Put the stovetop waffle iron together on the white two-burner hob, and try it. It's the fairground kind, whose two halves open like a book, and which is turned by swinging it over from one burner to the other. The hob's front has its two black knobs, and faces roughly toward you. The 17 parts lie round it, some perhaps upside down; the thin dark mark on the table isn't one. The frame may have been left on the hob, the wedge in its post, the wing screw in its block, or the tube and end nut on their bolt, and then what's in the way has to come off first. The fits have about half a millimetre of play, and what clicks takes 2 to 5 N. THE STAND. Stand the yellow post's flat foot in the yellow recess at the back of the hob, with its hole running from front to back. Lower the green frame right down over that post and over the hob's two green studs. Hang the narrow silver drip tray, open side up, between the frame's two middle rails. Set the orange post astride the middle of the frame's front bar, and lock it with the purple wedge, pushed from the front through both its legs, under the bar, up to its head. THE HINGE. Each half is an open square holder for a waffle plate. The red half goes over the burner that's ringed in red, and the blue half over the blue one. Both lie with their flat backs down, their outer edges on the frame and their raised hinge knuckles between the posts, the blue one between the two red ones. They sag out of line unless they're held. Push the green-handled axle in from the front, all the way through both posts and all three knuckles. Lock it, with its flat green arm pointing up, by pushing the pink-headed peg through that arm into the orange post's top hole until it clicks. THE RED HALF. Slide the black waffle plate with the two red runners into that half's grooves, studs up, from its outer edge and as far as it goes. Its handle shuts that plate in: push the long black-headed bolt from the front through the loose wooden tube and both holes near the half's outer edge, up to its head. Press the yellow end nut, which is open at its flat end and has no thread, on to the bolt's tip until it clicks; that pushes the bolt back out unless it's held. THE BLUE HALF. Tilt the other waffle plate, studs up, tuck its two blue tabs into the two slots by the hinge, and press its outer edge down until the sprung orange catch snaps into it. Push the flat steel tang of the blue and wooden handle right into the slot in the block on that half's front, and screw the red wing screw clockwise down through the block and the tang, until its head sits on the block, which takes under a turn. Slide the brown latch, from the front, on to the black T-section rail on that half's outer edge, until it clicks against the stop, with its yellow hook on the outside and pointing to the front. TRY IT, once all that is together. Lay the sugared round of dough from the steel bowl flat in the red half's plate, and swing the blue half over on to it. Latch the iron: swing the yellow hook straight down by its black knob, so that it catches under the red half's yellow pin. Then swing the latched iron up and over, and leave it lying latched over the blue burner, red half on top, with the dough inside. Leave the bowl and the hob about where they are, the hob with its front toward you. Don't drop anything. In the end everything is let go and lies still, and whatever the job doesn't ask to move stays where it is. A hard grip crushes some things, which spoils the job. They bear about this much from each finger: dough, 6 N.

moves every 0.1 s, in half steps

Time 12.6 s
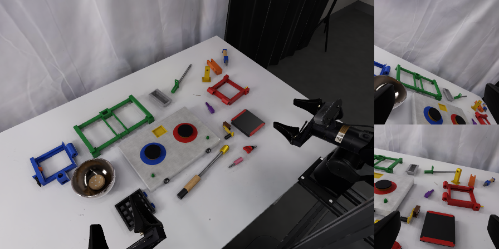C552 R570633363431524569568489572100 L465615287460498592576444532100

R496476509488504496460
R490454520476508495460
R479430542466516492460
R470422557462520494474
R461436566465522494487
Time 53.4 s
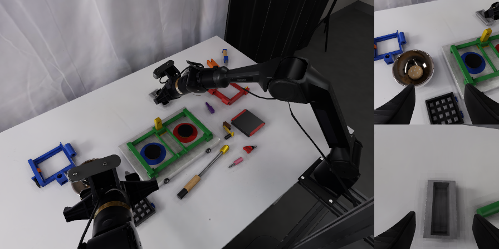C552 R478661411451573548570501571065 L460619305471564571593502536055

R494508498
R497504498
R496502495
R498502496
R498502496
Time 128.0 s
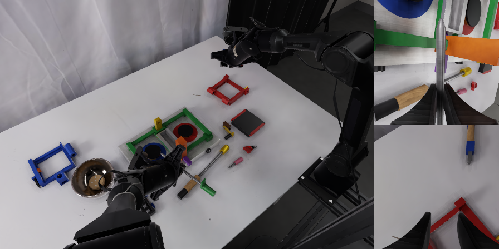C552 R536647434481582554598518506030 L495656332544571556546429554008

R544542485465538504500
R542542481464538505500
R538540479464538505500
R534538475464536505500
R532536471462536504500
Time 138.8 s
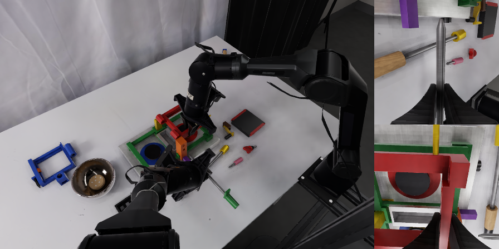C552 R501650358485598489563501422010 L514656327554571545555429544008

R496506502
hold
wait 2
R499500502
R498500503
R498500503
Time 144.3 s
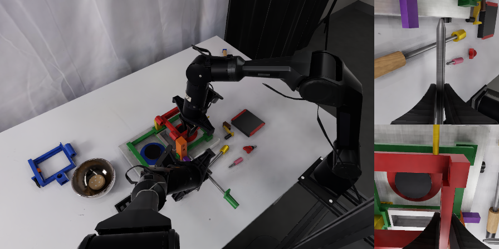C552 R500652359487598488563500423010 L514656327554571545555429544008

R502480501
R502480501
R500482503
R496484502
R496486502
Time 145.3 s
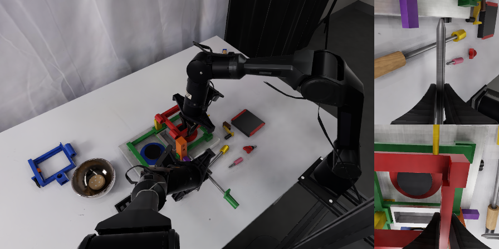C552 R500650359486598488563500422010 L514656327554571545555429544008

hold
R500504497503500500491
R498508496502498501491
R498508496
R500508497
R497506498
R496506499
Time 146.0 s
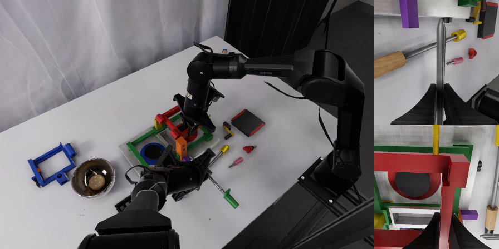C552 R501650359487598488562499422010 L514656327554571545555429544008

R494506498
R494506498
R496504499
R496502502
hold
hold
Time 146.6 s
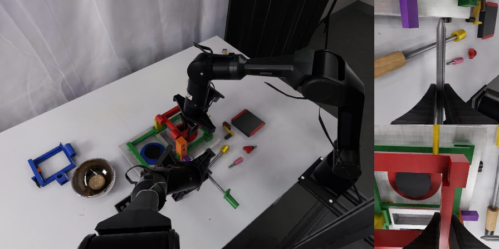C552 R501651359486598488563499422010 L514656327554571545555429544008

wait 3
R501504498
R501508496
R501512496
R501516496
R501516498
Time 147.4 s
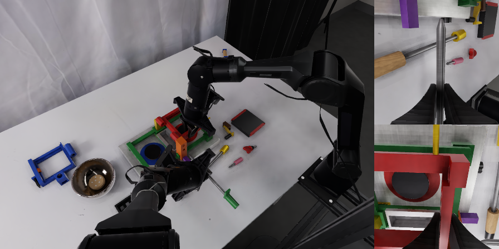C552 R501653358486598488563500422010 L514656327554571545555429544008

R500516500
R499516502
R497518500
R500520500
R500522500
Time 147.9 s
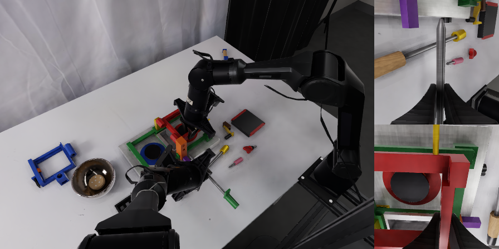C552 R501655358485598489563501422010 L514656327554571545555429544008

R500524500
R498524499
R500522497
R501518498
R501514498
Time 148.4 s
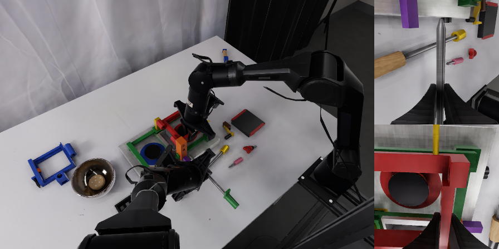C552 R501657358485598489563501423010 L514656327554571545555429544008

R501512498
R500510497
R501510498
R500508500
R500506500
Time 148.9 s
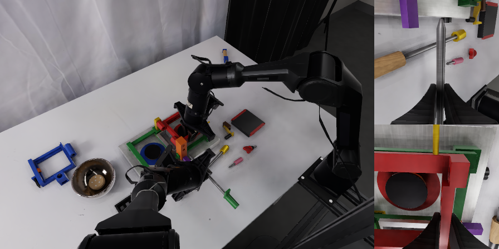C552 R501658358486598489563500423010 L514656327554571545555429544008

hold
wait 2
L494498505
L490498510
L488496513
L488494519
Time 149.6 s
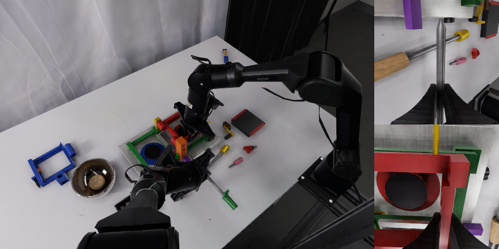C552 R501658358486598489563500423010 L513657327554572544557431544008

L489490522
L490490520
L491490518
L494490515
L497490510
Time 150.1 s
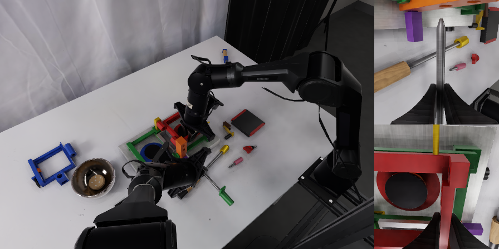C552 R501658358486598489563500422010 L511657330554572544557431544008

L498490509
L500492507
L500492507
L500490507
L500492507
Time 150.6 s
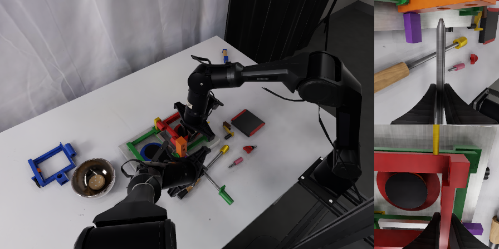C552 R501658358486598489563500422010 L511656330554571544556430544008

L501494506
hold
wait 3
L498500503
L494500508
L490500510
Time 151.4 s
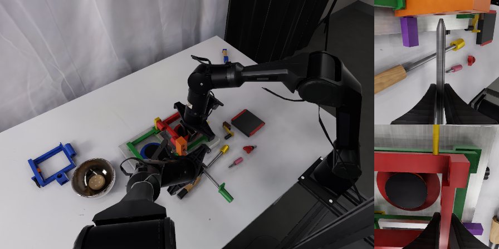C552 R501658358486598489563500422010 L511656331555571545556429544008

L490500510
L490500510
L490500510
L490500510
L490500510
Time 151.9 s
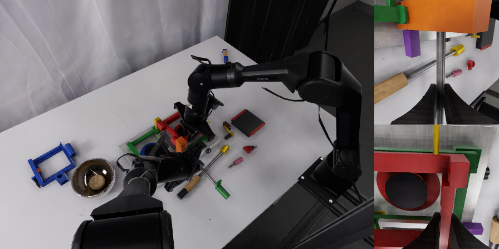C552 R501658358486598489563500422010 L508656334555571545556429544008

L495500506
hold
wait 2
L495500506500498500494
L489498512
L486500515
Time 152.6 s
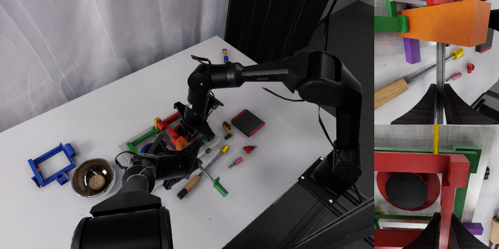C552 R501658358486598489563500422010 L507656335554571545555429544008

L488500513
L490500513
L492498511
L489500512
L489500512
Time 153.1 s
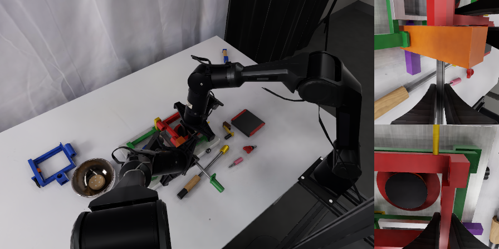C552 R501658358486598489563500422010 L505656338554571545555429545008

L489500512
L489498514502498501494
L489500514
L488500516
L488500516
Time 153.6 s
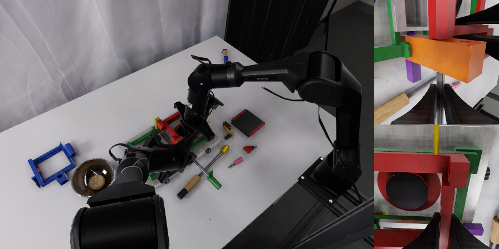C552 R501658358486598489563500422010 L503656340554571545555429545008

L490500513
L494500508
L498498503
hold
hold
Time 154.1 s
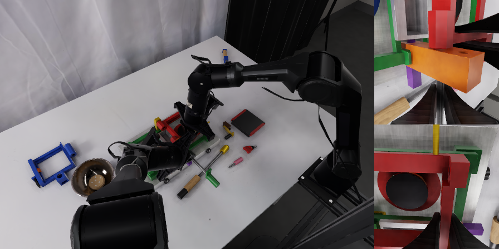C552 R501658358486598489563500422010 L502656341554571546555429545008

hold
R501500498500502500514 L499500502500500500514
R500500500500502500509 L499500502500500500509
R500500500500502500506 L499500502500500500505
hold
hold
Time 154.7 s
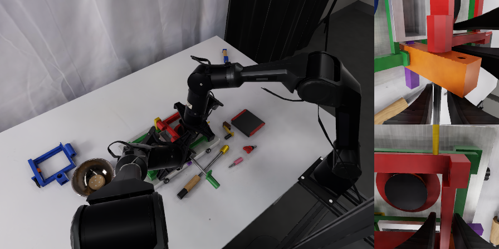C552 R501659358486598488563500422019 L502656342554571546555429544016

hold
hold
R505476504 L488486489
R508456509 L478470479
R517438510505496504500 L474446478502500501531
R527422510507490508500 L476426482502500501531
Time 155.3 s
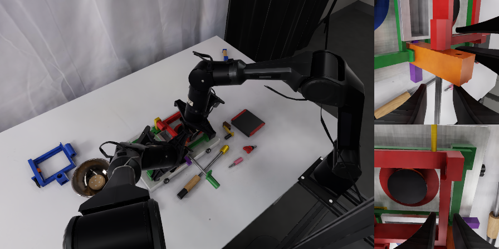C552 R501654358485598489563501423019 L499651339554571545555430545037

R539424512512484511500 L457444498500502510517
R550434513515478514500 L436464512498504516500
R554444511516476512500 L417484520496506522500
R538462513513482510500 L439494514498504516500
R535464514516482509500 L440506510495502516500
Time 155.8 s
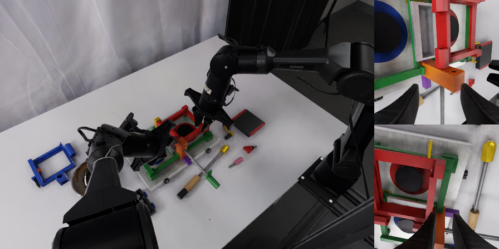C552 R510643358479597492572510431019 L486645342547577543563436544046

R540462513517480510500 L433510510494502518500
R550456510520478513500 L418512513493502520500
R537464510516482512500 L436508509494502515500
R537468510517482510500 L436510505494500515500
R543470510517480510500 L430512503494500515500
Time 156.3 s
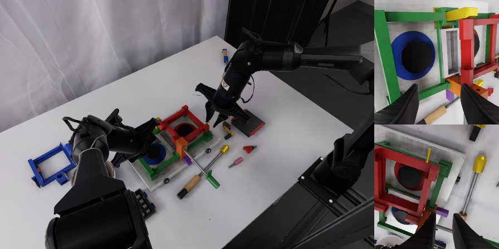C552 R518637358473596497579521442019 L473647344539583539570446546046

R551466508520478513500 L416512502493500520500
R538472509517484510500 L436508502494500515500
R538476509518484509500 L434508498494498515500
R542478507520482510500 L430510497492498517500
R551476506523478510500 L415510496491498518500
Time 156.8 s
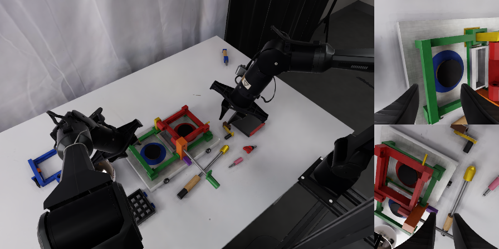C552 R527633357467594503583531454019 L458649344529589535576456549046

R538478509518482509500 L435508496494498515500
R538482506520482507500 L435508494492498514500
R544484505521482508500 L427506490491496516500
R550484503524480508500 L414508488490496517500
R538486506520484507500 L434506491492496514500
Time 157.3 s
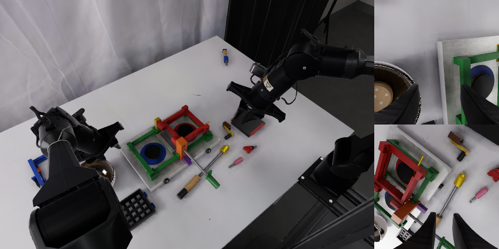C552 R536630356461592508586539468019 L442651342519594529579468552046

R536490505520484507500 L435504486492496514500
R541492506524482508500 L429504484491494516500
R549494502527480508500 L416504482491494518500
R536492505521484506500 L435504486494494515500
R534494505521484506500 L436504482492494514500
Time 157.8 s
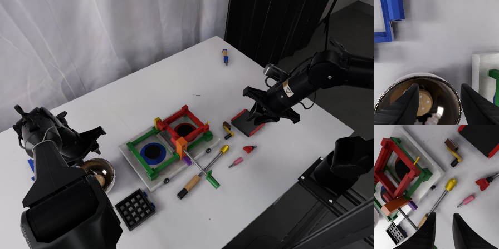C552 R544630354457589513587545482019 L429653339509597524580478556046

R538498503522482507500 L431504478492494514500
R544502501527480508500 L418504473490492517500
R533500502521484506500 L436504479492494514500
R525498504519488504500 L440506480492494514500
R521498506519490504500 L446508482493494512500
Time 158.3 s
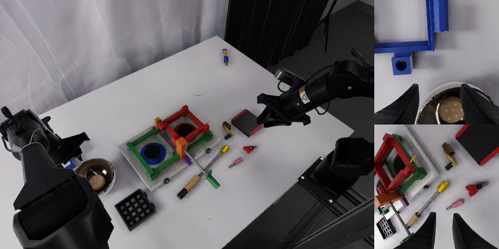C552 R551632353452586519587550497019 L415654334499599517579490561046

R519498504518490503500 L446510482493494512500
R518498506518490503500 L450508483494494511500
R514498505515492504500 L460506487496496509500
R508496506510494503500 L472510491497496508500
R504494508509496502500 L481512496
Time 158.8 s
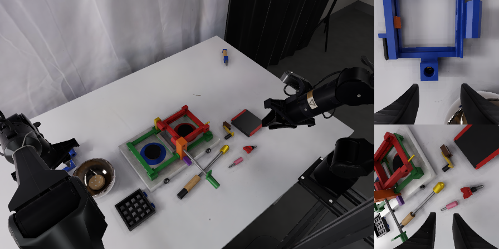C552 R554633353450584521586550504019 L408657330493599512578497563046

R501492508507498500500 L485514496
R500492507506498502500 L487516498
R500492507506498502500 L486516499501498506500
R500492507 L486518499
R500492507 L487516500
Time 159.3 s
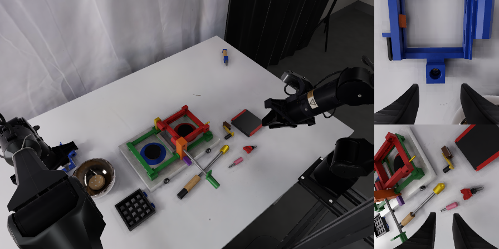C552 R554633353450583522586551505019 L406659329493599511577499564046

R501494506 L492512501
R499496504 L493508502
L495506504
L496504502
L496504502
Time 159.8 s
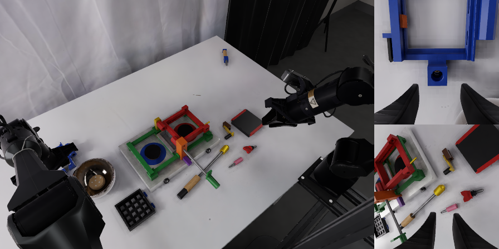C552 R554632354449583523586551506019 L405660329492599511577499564046

L496504502
hold
hold
hold
hold
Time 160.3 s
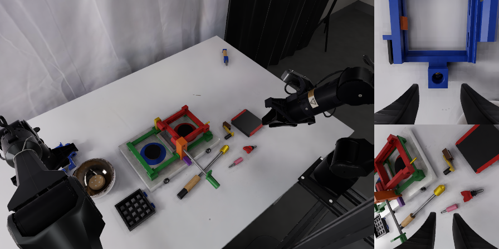C552 R554632354449583523586551506019 L405661329491599512577499564046

hold
L498514503
L496528505
L498530506
L499532504
L499530504
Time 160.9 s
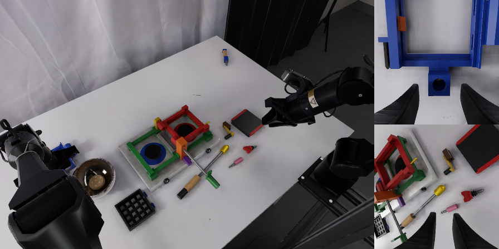C552 R554632354449583523586551506019 L404665330491599512577499564046

L500526507
L501518506
L502518504
L502518504
L504520505
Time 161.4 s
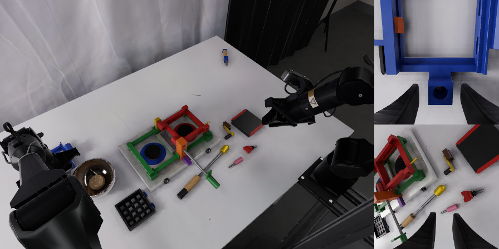C552 R554632354449583523586551506019 L404669330491599512576499564046

L504522505
L504516505
L504510505
L505506504
L505504504
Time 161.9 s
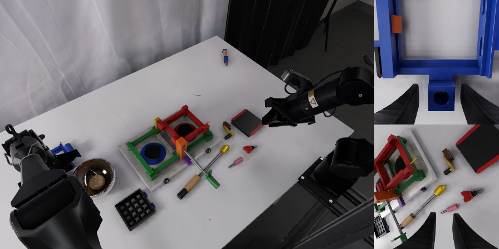C552 R554632354449583523586551506019 L403671330491599512576500565046

L505504504
L505504504
L505502504
L503502502
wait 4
L502500501500500500466
L502500501500500500466
L500482500500500500480
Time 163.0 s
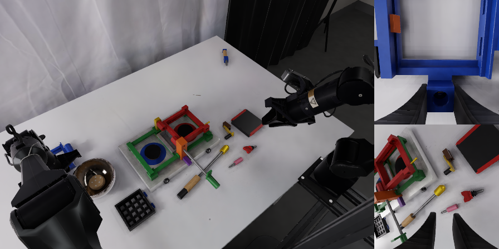C552 R554632354449583523586551506019 L403671330491599511576500565026

L497466498500498500487
L498452496500498500487
L496440499502498501487
L495446504
L492454507505500504490
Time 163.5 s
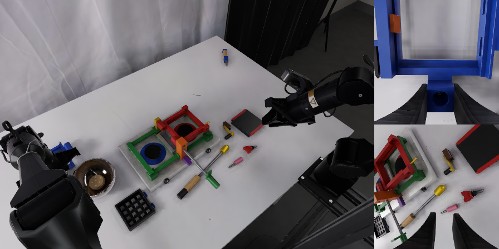C552 R554632354449583523586551506019 L404667330493599510576499565026

L494464505505500504490
L495470504
L495472504
L495472504
L495476504
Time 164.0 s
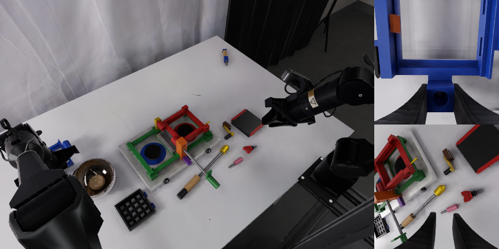C552 R554632354449583523586551506019 L404665330492599511576499565026

L493484502
L497492500
L498498499
hold
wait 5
L498500473
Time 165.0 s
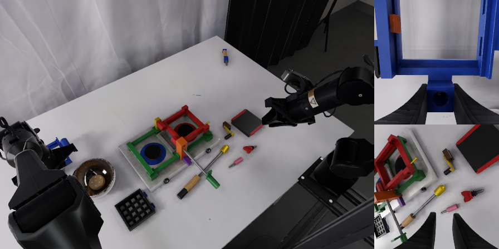C552 R554632354449583523586551506019 L404663330491599511576499565026

L495498446
L495498424
L495498416
L500500417
L501502448
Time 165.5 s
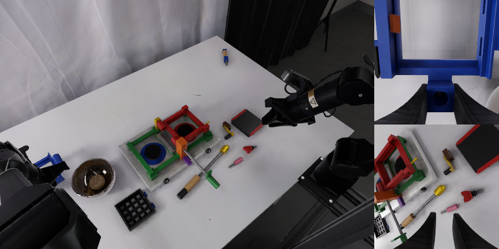C552 R554632354449583523586551506019 L403661314492599510576500565026

L507504448
L513504442503500500490
L518506426
L511506448
L515508446502498501490
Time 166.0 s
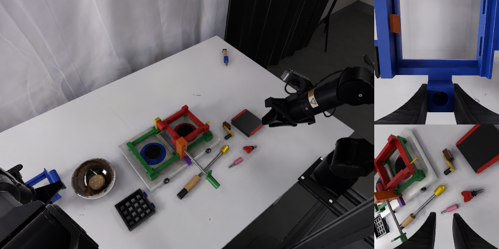C552 R554632354449583523586551506019 L405661301492599510576499565026

L522508441
L530510427
L520510450
L524512451502498501490
L531512446
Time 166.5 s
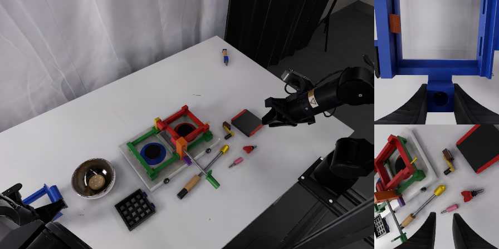C552 R554632354449583523586551506019 L410661288492599510575500566026

L539514432502496501490
L529512452
L531514456
L532516457
L535516454
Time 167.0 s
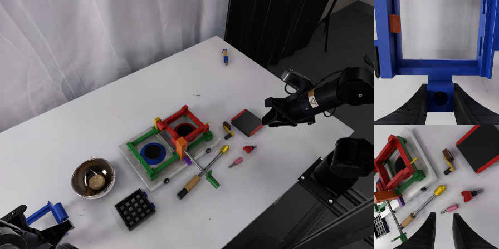C552 R554632354449583523586551506019 L417662277491599510574500567026

L528514466502498501490
L525516474
L521518478
L520518480
L516518485500498500490
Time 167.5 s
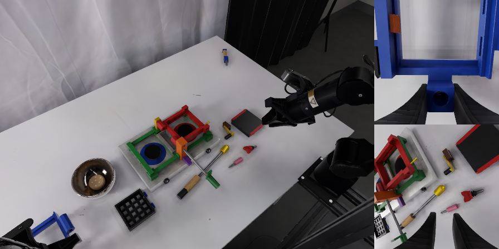C552 R554632354449583523586551506019 L422664271491599510574500567026

L510518493
L505522496
L504524498
L506528499
L506528499
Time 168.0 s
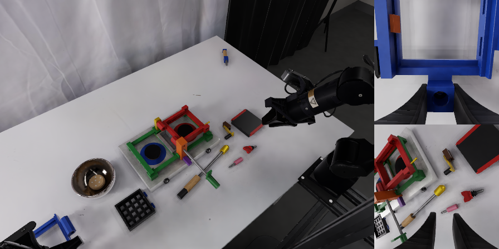C552 R554632354449583523586551506019 L422666270489599511574501567026

L507526500
L507520500
L507518500
L507518500
L508518499
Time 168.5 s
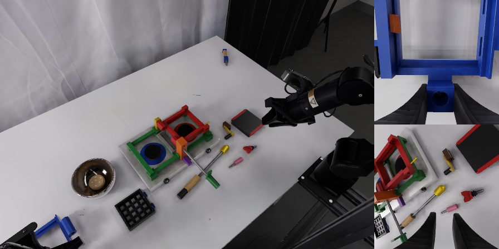C552 R554632354449583523586551506019 L422667270489599511574501568026

L507514500
L504508501
hold
hold
hold
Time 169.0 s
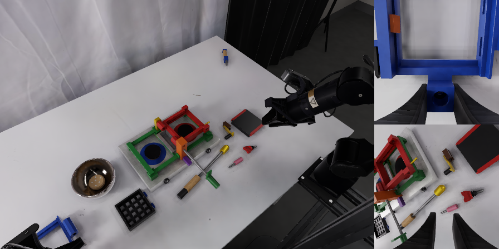C552 R554632354449583523586551506019 L423669270490599511573500568026

hold
L500504500
L500508500
L500512500
L500512500
L500508500
hold
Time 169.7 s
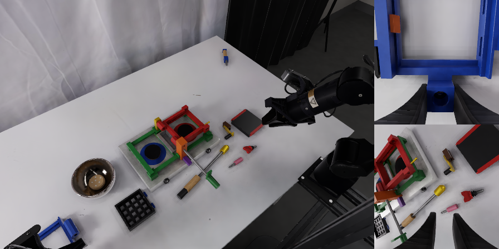C552 R554632354449583523586551506019 L423671270490599511573500568026

hold
hold
hold
L503502500501500498514
L503502500501500498509
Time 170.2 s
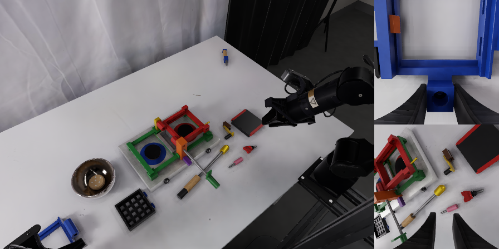C552 R554632354449583523586551506019 L423671270490599511573500568028

L502500501501500498505
L503502500
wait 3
L502480497
L503458492
L494436495
